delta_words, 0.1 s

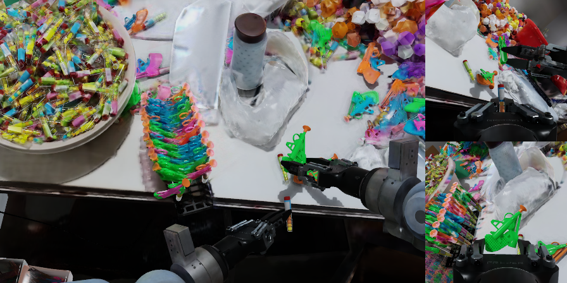R 153 994 469, -59 60 54, 80 49 34, 57. L 133 1037 387, 74 29 61, 59 -71 -37, 10. Camera 1093, 0 89 46, 100 0 0

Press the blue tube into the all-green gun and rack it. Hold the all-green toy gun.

R down 4 near 7 tipaway 2 ccw 2 tipleft 4 close 41 L down 3 near 2 tipaway 0 close 10
